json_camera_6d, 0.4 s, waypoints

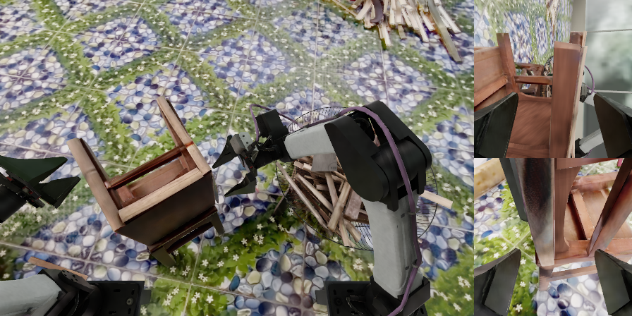R -40 58 667, -91 41 -10, -41 -81 42, 87. L -387 29 548, 45 -69 57, 23 -52 -82, 87. Camera 986, 2 -47 -88
{"right": {"position": [-0.040, 0.058, 0.667], "rotation": [-0.095, -0.418, -0.903, -0.413, -0.809, 0.418], "gripper": 0.087}, "left": {"position": [-0.387, 0.029, 0.548], "rotation": [-0.863, -0.501, 0.075, 0.234, -0.525, -0.819], "gripper": 0.087}}

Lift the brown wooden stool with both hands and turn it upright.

{"right": {"position": [-0.089, 0.087, 0.649], "rotation": [-0.089, -0.423, -0.902, -0.527, -0.748, 0.403], "gripper": 0.076}, "left": {"position": [-0.338, 0.000, 0.564], "rotation": [-0.730, -0.662, 0.171, 0.253, -0.494, -0.832], "gripper": 0.078}}
